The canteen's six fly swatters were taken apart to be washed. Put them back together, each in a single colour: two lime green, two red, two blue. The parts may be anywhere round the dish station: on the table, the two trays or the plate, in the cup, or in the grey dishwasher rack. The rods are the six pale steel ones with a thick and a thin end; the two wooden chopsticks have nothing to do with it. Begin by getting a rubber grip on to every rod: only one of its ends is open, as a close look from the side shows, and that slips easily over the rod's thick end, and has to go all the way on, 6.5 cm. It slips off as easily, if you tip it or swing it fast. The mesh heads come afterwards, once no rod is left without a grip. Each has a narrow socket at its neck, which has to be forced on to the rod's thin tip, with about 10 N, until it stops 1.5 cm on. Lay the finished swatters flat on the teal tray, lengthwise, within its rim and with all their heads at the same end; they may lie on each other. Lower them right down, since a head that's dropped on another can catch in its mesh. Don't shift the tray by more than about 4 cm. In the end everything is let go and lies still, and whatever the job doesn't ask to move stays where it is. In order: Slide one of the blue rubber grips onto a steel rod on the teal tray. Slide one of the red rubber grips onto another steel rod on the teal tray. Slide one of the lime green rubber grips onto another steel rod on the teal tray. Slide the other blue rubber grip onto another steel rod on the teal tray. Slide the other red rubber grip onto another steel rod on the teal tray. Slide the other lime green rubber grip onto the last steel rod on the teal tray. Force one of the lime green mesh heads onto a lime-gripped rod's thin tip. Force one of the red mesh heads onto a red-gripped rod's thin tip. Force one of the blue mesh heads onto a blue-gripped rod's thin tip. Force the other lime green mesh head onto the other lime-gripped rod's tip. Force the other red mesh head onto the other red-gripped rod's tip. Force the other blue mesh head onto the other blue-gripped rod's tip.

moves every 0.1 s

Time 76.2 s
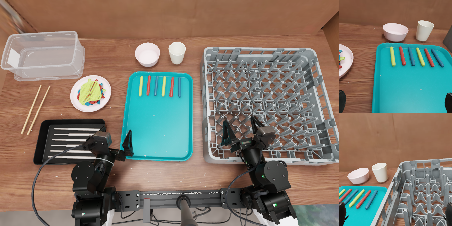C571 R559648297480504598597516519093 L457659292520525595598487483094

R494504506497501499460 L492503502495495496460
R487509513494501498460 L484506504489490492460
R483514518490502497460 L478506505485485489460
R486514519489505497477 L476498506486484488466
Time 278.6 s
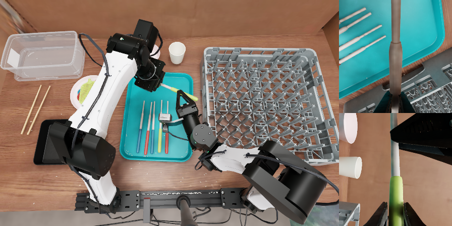C571 R511650323470496595488401493013 L493653332528595513545475586008

R499498498500500499490 L536491480496506491493
R499498498 L535491480496506491493
R500497498500501499490 L532491482497506491493
R501497498 L527491485497506491493
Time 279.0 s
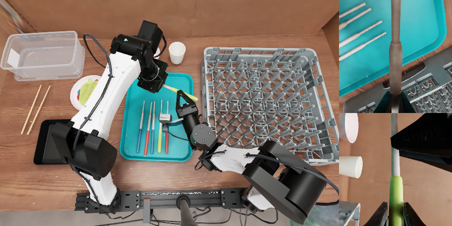C571 R511650323470497595487401493013 L495653331527595513545475586008

R503496499500502500490 L523491487498505492493
R504496499 L520492489498504493493
R504496499 L520492489498504493493
R503496499 L520491489498504493493
R503496499 L520492489498504493493
R503496499 L520491489498504493493
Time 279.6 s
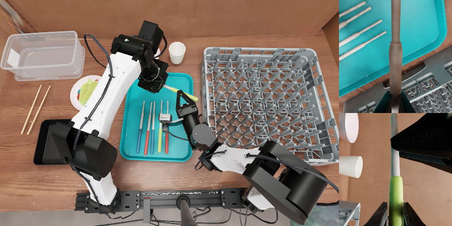C571 R511650323471497596487401493013 L496653331528595513545475586008

R503496499 L520492489498504493493
R503497499 L519492489498504493493
R503497500 L519491490498504493493
R503497500 L519492490498504493493
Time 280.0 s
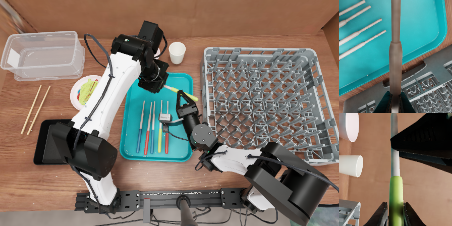C571 R511650323471498596487401494013 L496653331528595512545475586008

R502498500 L519492490498504493493
R502498500 L518492490498504494493
R502498500 L518492490498504494493
R502498500 L518492490499504494493
R502499500 L518492490499504494493
L518492490498504494493
L517492490498504494493
L517492490499504494493
L517492490499504494493
L517492490498504494493
L517492490498504494493
L517492490499504494493
L517492491499504494493
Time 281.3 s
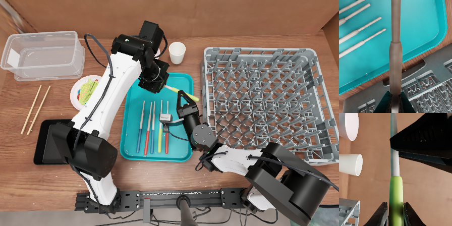C571 R511650323472497596486401493013 L497653330529595512546475585008

L517492490498504494493
L516492490498504494493
L516492491499504494493
L500500500500500500493
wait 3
R501503501499501498490 L502500499
R502506501499501496490 L503500499500499500493
R501506501499501496490 L505499498
R500506500499500496490 L506499497499500499493
R499506500499500496490 L510499495
R499506499499499496490 L514499493499501498493
R498506499499499496490 L517499491498501497493
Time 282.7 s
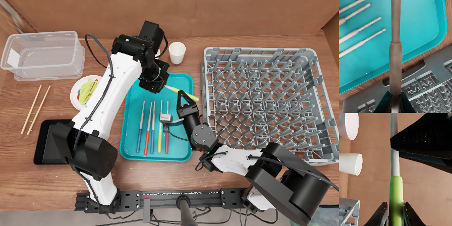C571 R512650323472497596486401493013 L497653330528595512545475586008

R498506499499499496490 L520499489498502497493
R497506499499499496490 L520498489498502496493
R497506499499499496490 L522498488497503496493
R496506498499498495490 L524498486496503495493
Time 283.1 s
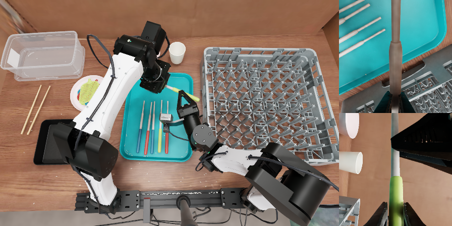C571 R512650323473498596485401493013 L497653330527595513545475586008

R496506498499498495490 L525498485496503495493
R496506498499498495490 L524498485496503495493
R495506499499498496490 L524498486496504495493
R496505499499498496490 L521498487497503495493
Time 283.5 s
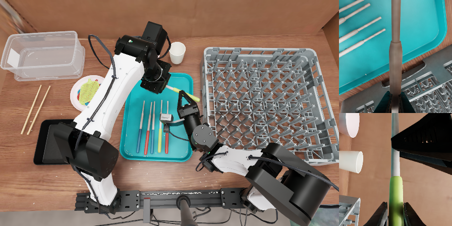C571 R512650323473498596485401494013 L498653330527595513545476586008

R497505500499499496490 L520498488497503495493
R498505500499500496490 L517499489497503496493
R499505501499500496490 L515499491498502497493
R499505501499500496490 L515499491498502497493
R499505501499500496490 L515499490498502497493
R499505500499500496490 L515499490498502497493
R499505500499500496490 L515499490498502497493
R499505500499500496490 L515499490498502497493
R499504500499500496490 L515498490498503497493
R499504501499500497490 L515498491498503497493
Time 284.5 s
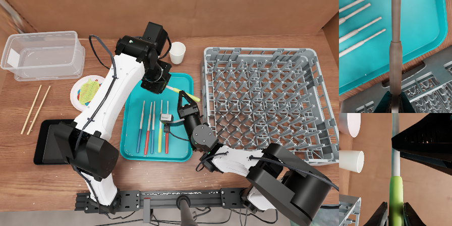C571 R513650323473498596484401494013 L498653330526596513544476586008

R499503501 L515498491498502497493
R498503501 L515498491498502497493
R498503501 L515498491498502497493
R499503501 L515498491498502496493
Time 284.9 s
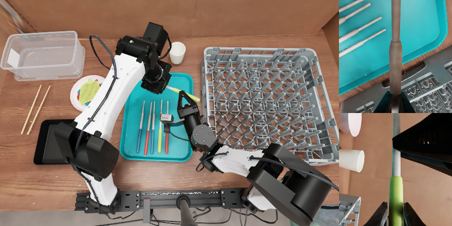C571 R513650323474499596483402494013 L498654330526596513544476586008

R498502501 L514497491498502496493
R498502501 L515497491498503496493
L515496491498503496493
L515496491498503496493
L514496492498503496493
L514496492498503496493
L514496492498503496493
L514495492499503496493
L514495492499503496493
L514495491498503496493
R496500499500498501509 L511497493499503496509
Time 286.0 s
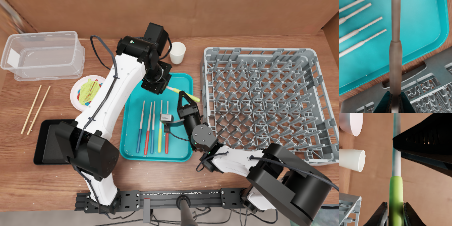C571 R513651323474500596482402495013 L498654330526596513544476587008

R493500497500496501500 L508498496499504496500
R492500497500495501500 L511498494498505495500
R493500497499496502500 L514496493498505495500
R493500497499496502500 L516496492498504495500
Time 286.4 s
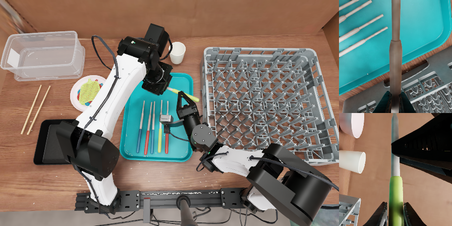C571 R512651322472500596480402495014 L499655329527596511546477586009

R494499497500497502500 L517495492499504494500
R494498497500497503500 L518493491499503494500
R494498497500497503500 L520493489499503494500
R494499497500497503500 L522493488498503494500
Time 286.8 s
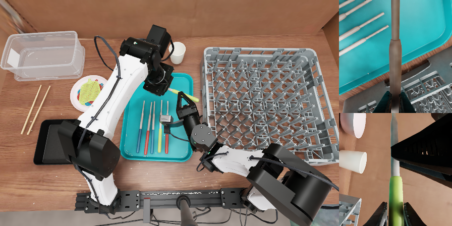C571 R512652322472501596479402495014 L500656329526596511546478586009

R494498497500497502500 L523492487498504494500
R494498497500497503500 L522491488498504493500
R494498497500497503500 L522491488498504493500
R496498497500498503500 L516492491499503494500
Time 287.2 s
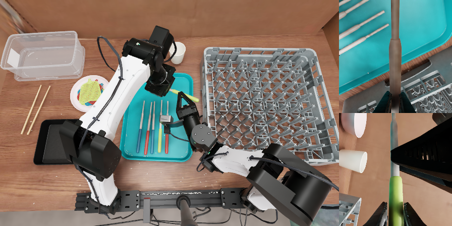C571 R512652322472501596478403495014 L501656328525596511546478586009

R498497498500499504500 L513492493499503495500
R498497498500499504500 L512492493499503495500
R499497499500500504500 L510492495500502495500
R501497499500501504500 L508493497500501496500
R502497500500501504500 L505493498500501497500
R503497500500502504500 L503493499501501498500
R502497500500501504500 L504493498501501497500
R501497500500501504500 L505493498501501497500
R501497500500501504500 L505493498500501497500
R501497500500501504500 L505493498500501497500
R501497500500501504500 L505493498501501497500
R501497500500501504500 L505493498501501497500
R501497500500501504500 L505493498500501497500
R501497500500501504500 L505493498500501497500
R501497500500501503500 L505493498501501497500
R501497500 L505493498501501497500
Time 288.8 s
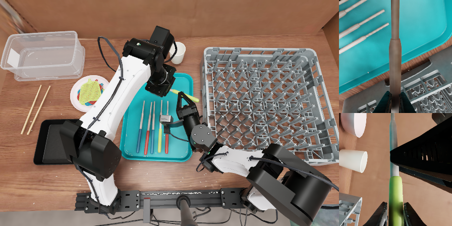C571 R512652322473501596479402495014 L501656328526596510546478586009

R501498500 L504493498
R500498500 L504494498
R500498500 L504494499
L504494499
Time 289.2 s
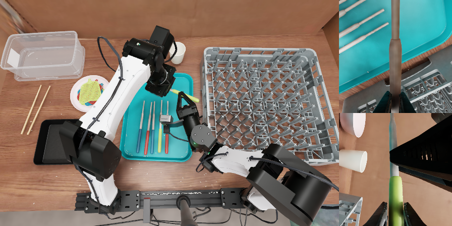C571 R512652322473501596481402495014 L501655328526596511546478586009

L503495499
L503495499
L503495499
L503495499
L503495499
L503495499
L503495499
L504496499
L503496499
L503496499
R500499500500500500518 L503495499500501498490
R500499500500500500518 L503495499
R500503499500500499509 L501496501502500499493
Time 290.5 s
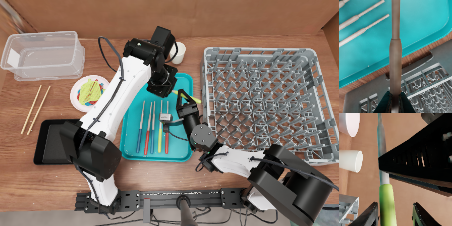C571 R512649323474498597483402494031 L503655326529595508547478586008

R500508498 L496497505503499501493
R499510486498499497500 L495497504502499502493
R497512473498499497500 L495499504
R503506462496501501500 L495499505502499502493
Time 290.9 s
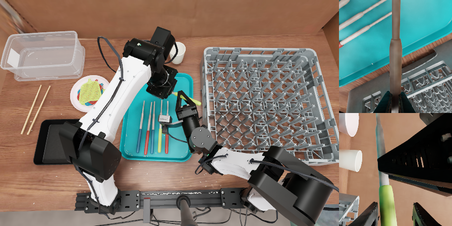C571 R511649319474498597484401494031 L503655324529595506548480585008

R509498457494503505500 L496499509504498502493
R520488462492506511500 L494499511504497502493
R535495472488513512500 L491500507502497503493
R536509483488514508500 L492500506502497502493
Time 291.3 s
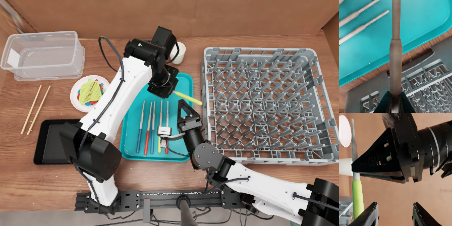C571 R512636307473498596500400497031 L504654325530595508548478585008

R535513489489515511500 L493500505501498502493
R534517493487516512500 L495500504
R534519497486517515500 L499506497501506503493
R533514501488517520500 L501512491501514504493
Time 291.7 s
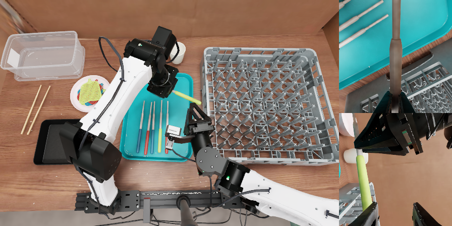C571 R520637304484507598514401509031 L503655326528596509550478584008

R531517506489517522500 L502518485500521506493
R531522509488517522500 L502523480500525507493
R532526512488518521500 L505524478500528508493
R532525512488518522500 L505524478500529508493
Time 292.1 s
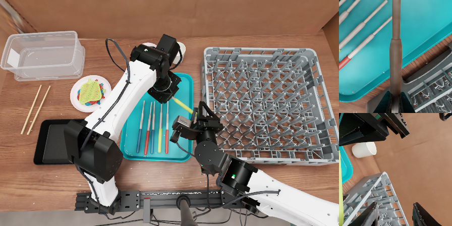C571 R526639306494516598538409517031 L504660322523597504568481571008

R531525512488517522500 L505522479501529507493
R529525512489517522500 L503523479501529508493
R527525511489515522500 L503523478500529508493
R526527510488515522500 L503522479500529508493
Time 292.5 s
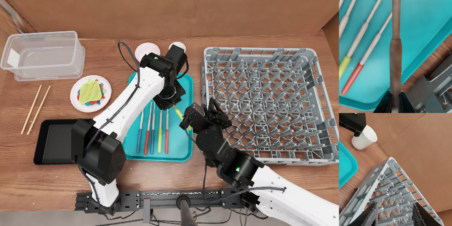C571 R534642310503526596562424519031 L505666316516599499586486550008

R526528510487514521500 L503523479501529507493
R525528510487514521500 L502525479500528508493
R524529509487513521500 L501524478500528508493
R524530508486513520500 L502522479500528508493
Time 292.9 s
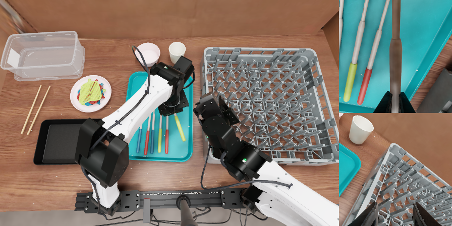C571 R542646314508538592581444516031 L506673311509600497596492526008

R523532508485513520500 L501524478500529508493
R523532508485513520500 L501525479500529509493
R522534508485512519500 L499528482499523507493
R522537507483512518500 L498531486499517506493
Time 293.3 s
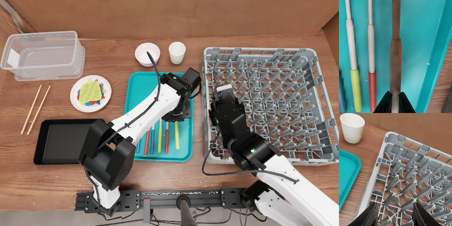C571 R548648317508548587594468509031 L508679306503600498600497502008

R522538506482511518500 L496534489498511505493
R522538505483511519500 L496535490497507504493
R521538505483511519500 L496537490497505504493
R520539504482511519500 L495537490496503504493
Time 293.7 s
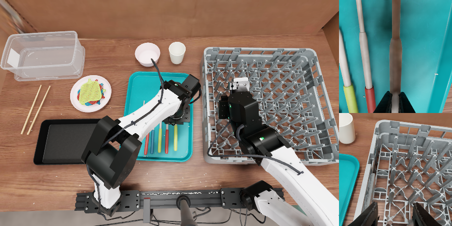C571 R555652321505558581600492499031 L508687307502600500600498496008

R514535500484507513500 L494532488496502504493
R508531496487504506500 L494527487496502503493
R504528494490501501500 L495522488496502503493
R506527494491502498500 L496520489496502503493
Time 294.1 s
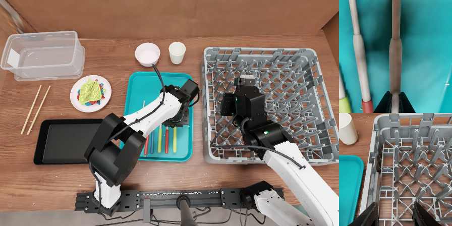C571 R555653322500562578600504497031 L507693306501600499600499496008

R508527494491502496500 L496519490497502503493
R510527494491503495500 L496519489497502503493
R509523494492502496500 L496516489496502503493
R508516495495502497500 L496514489496502503493
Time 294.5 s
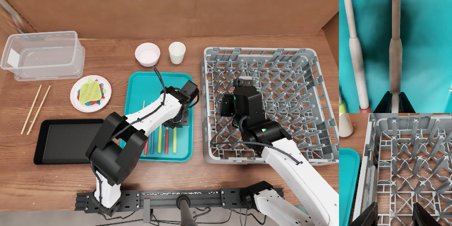C571 R556657322502566575600502496031 L507695306501600499600499496008

R506511496497501497500 L496512489496502502493
R504510496497501497500 L496511490497502502493
R503509496497501498500 L496510490497502502516
R502507497 L497509490497502502516
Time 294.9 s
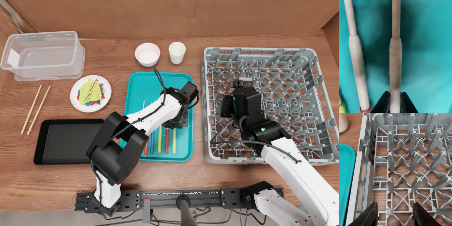C571 R558659321503568573600500495031 L507696305500600499600500496017

R501503498 L498507492497502502512
L499506494498502501500
L499504496
L499502498
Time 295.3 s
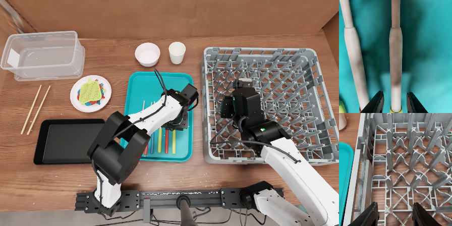C571 R558660321504569573600500495031 L506697303499600497600501495023

L504492504
L506486507
L510481511
L510478511
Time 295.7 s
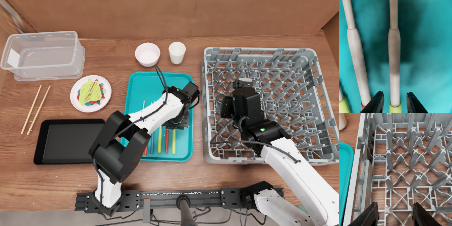C571 R558660321504569573600500495031 L507695304498600496600502494023

L507479508
L505481504
L505480505
L506479506503499497500
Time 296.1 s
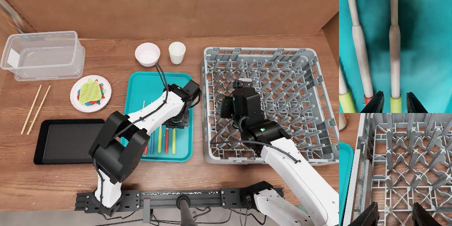C571 R558660321504569573600500495031 L506693304496600494600503494023

L506477506503499497500
L506475506503499497500
L507476507504499496500
L507478508505499496500
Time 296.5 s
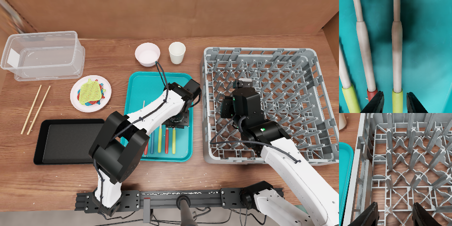C571 R558660321504569573600500495031 L506692303495600493600504494023

L507479508505499496500
L507479508505499496500
L507479508505499496500
L507479508505499496500
L506482507504499496500
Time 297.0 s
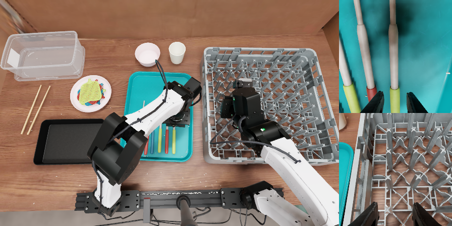C571 R558660321504569573600500495031 L507689305497600495600502494023

L503488504502499497500
L501496501
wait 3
L486499507501499501500
L473498514
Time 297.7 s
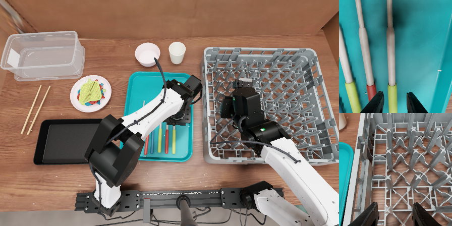C571 R558660321504569573600500495031 L507686306499600497600501494023

L463496519502499502500
L467498515
L465500513501501503500
L462501513501502504500
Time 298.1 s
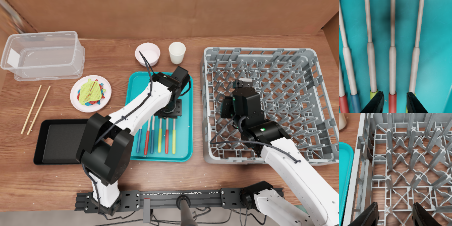C571 R558660321504569573600500495031 L499684313500600500600500498023

L454501516501501504500
L462502510501502504500
R490503498 L463503509501502505500
R480506495 L461503511501502505500
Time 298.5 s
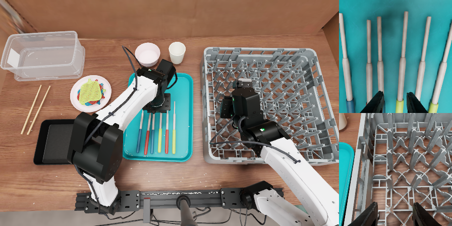C571 R556660320503569573600500495031 L489682318499600502600501499023

R473509494501500499500 L454502515501501505500
R482509496 L463502511501502504500
R483511497 L465501512501502504500
R480511497500503499500 L463499514502503504500
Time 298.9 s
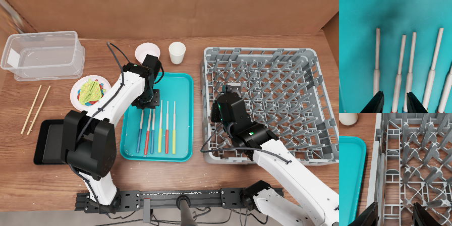C571 R548662318502569573600500497031 L478682322497600503600503501023

R474512496 L457498520503502504500
R483508498501503500500 L466498517503502504500
R482506499502504500500 L467497518503502503500
R478506499502503500500 L465498519502502503500
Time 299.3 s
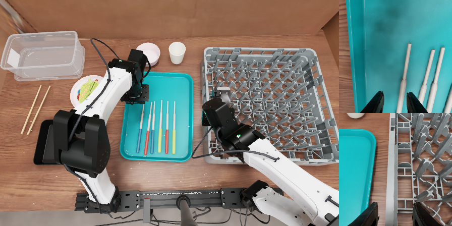C571 R541666315503569572600499497031 L468680328496600506600504502023

R472509498 L457499523502501504500
R480503501503503501500 L466503517501501504500
R479499503504503501500 L467508514499502504500
R475497503504503502500 L464511515498502504500
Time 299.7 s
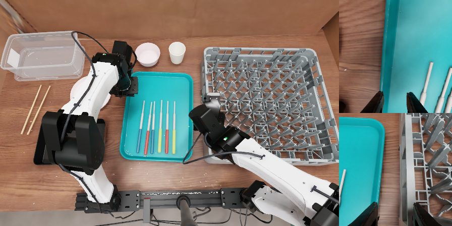C571 R535671313504571571600497498031 L458676334495599512600505503023

R468500502504503501500 L456510519498501504500
R475496505504503502500 L465511512497501504500
R476496504504503502500 L466512512498502504500
R473497503504503502500 L465511514498502504500
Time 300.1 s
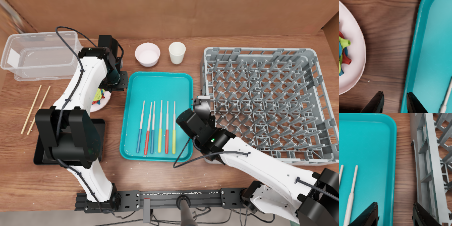C571 R527673311503570571600498497031 L448675340493599514600507505023

R467500501504502501500 L457511518498501504500
R476499502503503501500 L465512513497501503500
R477501503504503501500 L466513512497501503500
R474503503504503502500 L464512514497502503500
